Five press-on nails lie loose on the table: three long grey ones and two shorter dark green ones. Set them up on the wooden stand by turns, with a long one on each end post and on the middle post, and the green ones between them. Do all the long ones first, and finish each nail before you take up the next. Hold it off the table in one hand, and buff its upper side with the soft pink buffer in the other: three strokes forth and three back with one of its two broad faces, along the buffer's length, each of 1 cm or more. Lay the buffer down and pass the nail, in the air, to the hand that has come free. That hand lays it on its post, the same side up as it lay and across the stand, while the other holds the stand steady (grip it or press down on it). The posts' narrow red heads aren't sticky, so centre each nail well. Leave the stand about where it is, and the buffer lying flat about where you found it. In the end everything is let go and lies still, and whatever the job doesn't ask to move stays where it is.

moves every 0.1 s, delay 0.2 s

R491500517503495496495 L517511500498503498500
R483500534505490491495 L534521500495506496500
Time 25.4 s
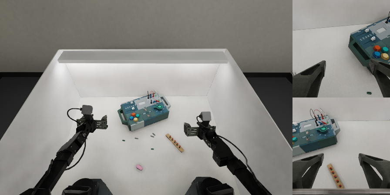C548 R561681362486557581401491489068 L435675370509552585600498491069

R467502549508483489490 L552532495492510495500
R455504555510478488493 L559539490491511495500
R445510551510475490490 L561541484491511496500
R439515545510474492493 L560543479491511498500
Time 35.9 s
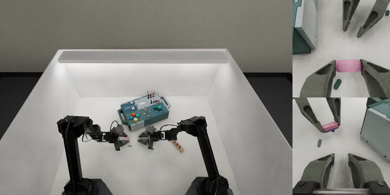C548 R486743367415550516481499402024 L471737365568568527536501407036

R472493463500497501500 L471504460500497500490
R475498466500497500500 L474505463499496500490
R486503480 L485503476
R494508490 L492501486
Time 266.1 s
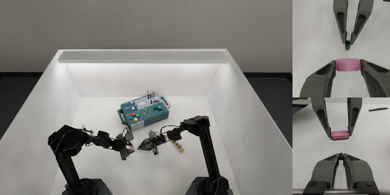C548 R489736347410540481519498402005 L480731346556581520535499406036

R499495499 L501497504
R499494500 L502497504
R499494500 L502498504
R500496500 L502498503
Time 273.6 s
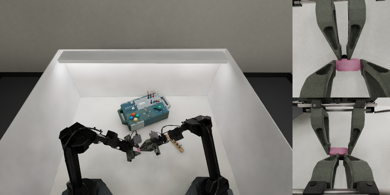C548 R491734344412540476525498403005 L490734343556582513521501402036

L496500510500489500490
L495500512500487500490
L495501509500490500490
L496501507500493500490
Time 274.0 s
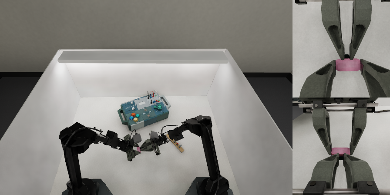C548 R491734344412540476525498403005 L489734345555582517528500404036

L496501503500496500490
L497501501
L497502499
L498501499
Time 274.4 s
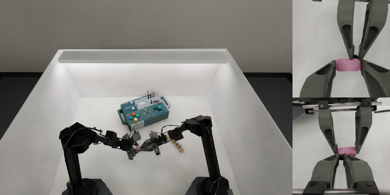C548 R491734344412540476525498403005 L489734348554581521536500407036

L497501498
L497501498
L498501498
L498500499
L498500499
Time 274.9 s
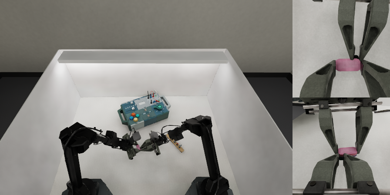C548 R491734344412540476525498403005 L489734348554581522536501407036

hold
hold
hold
hold
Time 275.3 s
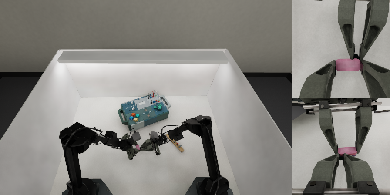C548 R491734344412540476525498403005 L488734348554581522536501407036

L500501500
hold
L500502500
L500503499
L500503499
L500504500
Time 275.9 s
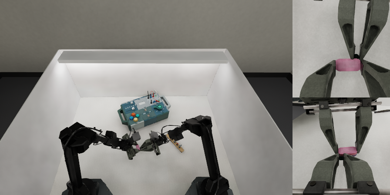C548 R491734344412540476525498403005 L488734348554581522536501407036

L500504499
L500500500
hold
hold
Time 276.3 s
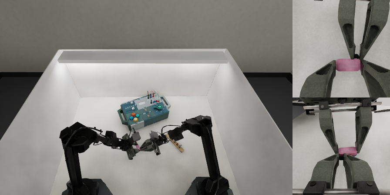C548 R491734344412541477525498403005 L488734348554581522536501407036

hold
hold
L502500496501503500490
L503500492501508500490
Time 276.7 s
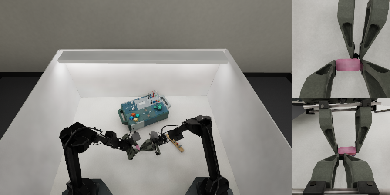C548 R491734344412541477525498403005 L488734348554581521536501407036

L504500487501512500490
L504500484500514500490
L504500486500512500490
L503501488500509499490
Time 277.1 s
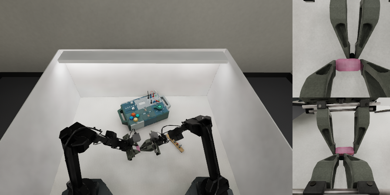C548 R491734344412540476525498403005 L489734346556581518528502404036

L501501496499502500490
L500501502499496500490
L498501508499490500490
L497501512500487500490
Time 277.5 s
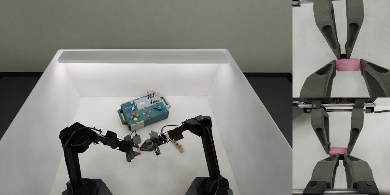C548 R491734344411540477525498403005 L490734344557581514521502402036

L497501511500490500490
L498501507500493500490
L500501499500500500490
L502501493500506500490
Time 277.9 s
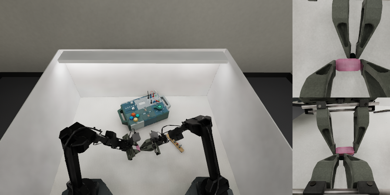C548 R491734344411540477524498403005 L489734347555581521533501406036

L503501488500511500490
L504501484500513500490
L503501487499510500490
L503501489499508500490
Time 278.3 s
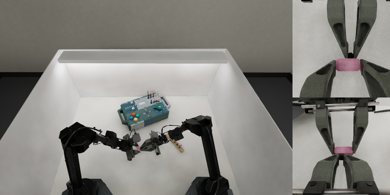C548 R491734344412540477525498403005 L489734346556581518529502404036

L501501497499501500490
L500500504499495500490
L499501509499490500490
L497501512500487500490
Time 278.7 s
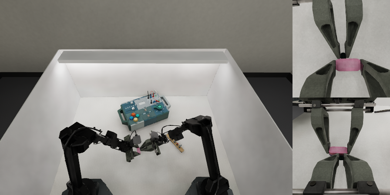C548 R491734344412540476525498403005 L489734343557581513520502402036

L498501510500490500490
L499500507500493499490
L502500499500500500490
L502501493500506500490
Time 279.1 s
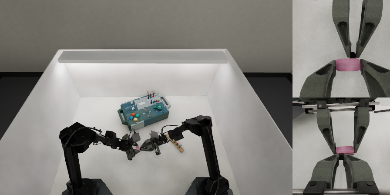C548 R491734344412540477524498403005 L488734347555581521533501406036

L504501488500511500490
L505501484500513500490
L504501486499511500490
L503501489499508500490
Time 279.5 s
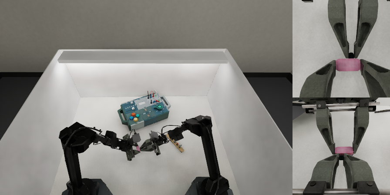C548 R491734344412540476525498403005 L489734346556581517527502404036

L502500497500501500490
L501500503500496499490
L500500509500491499490
L498501511500489500490
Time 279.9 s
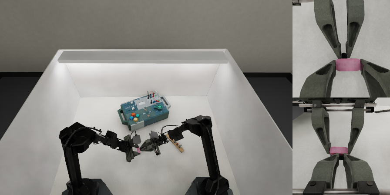C548 R491734344412540477525498403005 L489734344557581514522502402036

L498501510500490500490
L499500507500493500490
L500501503500496500490
hold
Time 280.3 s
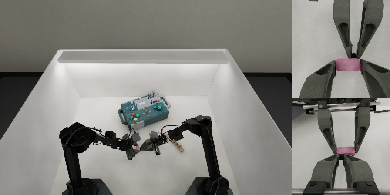C548 R491734344411540477525498403005 L488734348555581521534502406036

hold
hold
L502501498
L501501497
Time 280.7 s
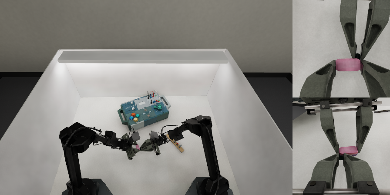C548 R491734344412540477525498403005 L488734349554581523537502407036

hold
hold
hold
hold
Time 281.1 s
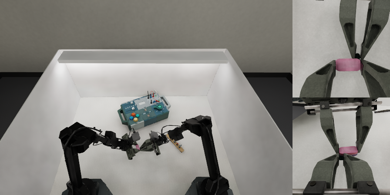C548 R491734344412540476525498403005 L488734348554581523536502407036

L496495497
L491491493500498500490
L493492489500493500490
L497495487500488500490
L501499486500487499490
L503501486501487499490
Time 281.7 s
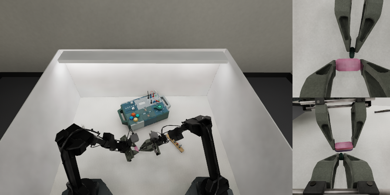C548 R491734344412540476525498403005 L486733345553582524540501408036

L502502488500485499490
L503501488500485499490
L503501488500485499490
L502502487500485499490
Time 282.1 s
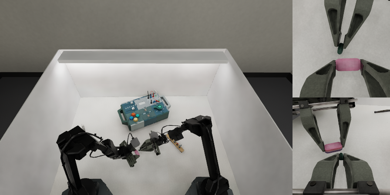C548 R491734344412540476525498403005 L487734339549581532552502415036

L503503485500484499490
L502505483499484499490
L502506482499483499490
L501508482499482500490
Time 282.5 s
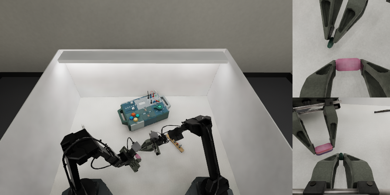C548 R491734344412540476525498403005 L489735334543581540566501425036

L502509481500482500490
L503509480500481500490
L502513485500485500490
L502515491500490499490
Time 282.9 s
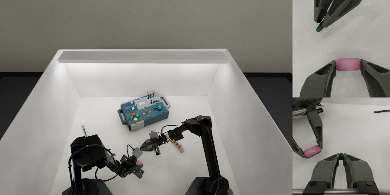C548 R491734344412540477525498403005 L490738326534582546580501440036

L502514499500494499490
L504511502501497499490
L505506502
L505502502
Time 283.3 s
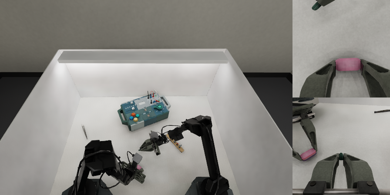C548 R491734344412540477525498403005 L489744322528582550586502449036

L506499502
L505499502
L505498502
L505499502
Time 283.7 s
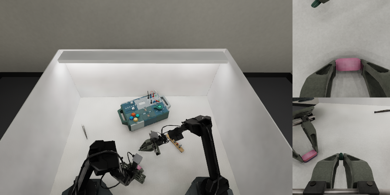C548 R491734344412540477525498403005 L489745322528582550586502449036

L503499501
L503499501
hold
hold
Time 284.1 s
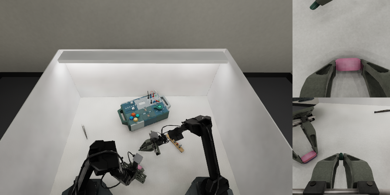C548 R491734344412540476525498403005 L490745323528582550586501449036

hold
L500500500500500500526
L501500500500500499526
L500500500500500499521
hold
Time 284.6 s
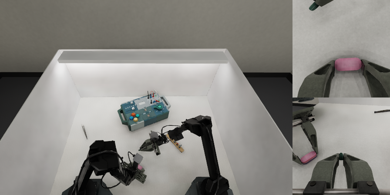C548 R491734344412540476525498403005 L490745323529581550586501449039

L498501500
L498500500
hold
L498489500
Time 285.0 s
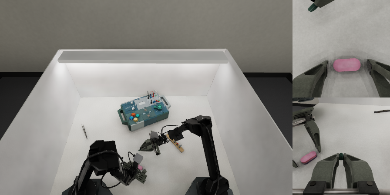C548 R491734344412540476525498403005 L491745323530581550586500449060

L498478501500501500500
L496477507503508498487
L491483513505513496487
L490490517507517495484
L491494517508518494491
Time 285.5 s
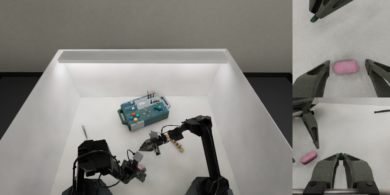C548 R491734344412540476525498403005 L491739323533580550584500446055

L491496517507519493486
L490499515506520493490
L490499515506521492486
L490499514505521492490
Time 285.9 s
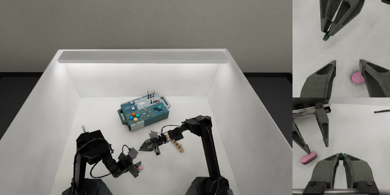C548 R491734344412540476525498403005 L488736331548572550571501430035

L490499513505521492494
L492499515505521491500
L496497518505523490500
L497497520505523489500
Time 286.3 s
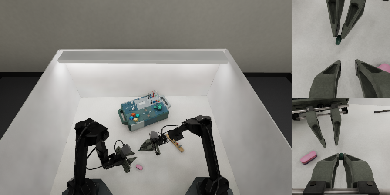C548 R491734344412540476525498403005 L484736338567563540550501414021

L503498514504516493500
L510499508502509496500
L511500501501505499500
L507499500
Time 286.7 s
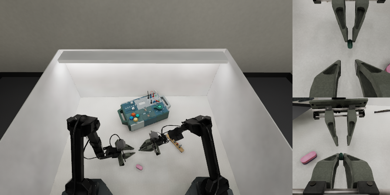C548 R491734344412540476525498403005 L483735344580554527531501405021

L503499500
L502499502
L502499501
L502499501
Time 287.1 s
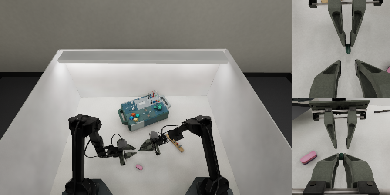C548 R491734344412540476525498403005 L485735344581553525528502404021

L501499502
hold
hold
hold
hold
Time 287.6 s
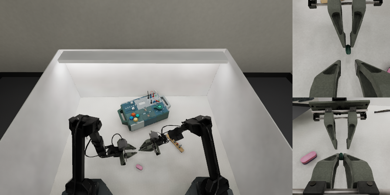C548 R491734344412540476525498403005 L485735344581553525528502404021

L503500501
L507500501
L509500500
L510501500
L509501501
L508501499
L506501500
